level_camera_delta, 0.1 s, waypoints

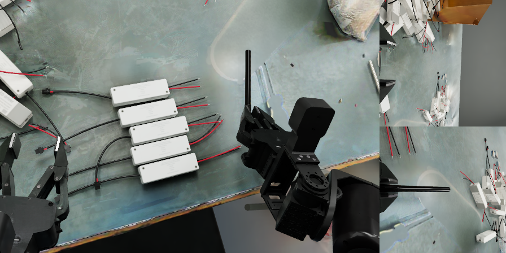R 303 657 196, -5 64 76, 100 6 1, 12. L -42 512 93, 11 35 93, 99 -13 -7, 43. Camera 719, 27 93 24, 96 -28 0

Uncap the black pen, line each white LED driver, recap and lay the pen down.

R512507505494506499488 L496504486502494503501
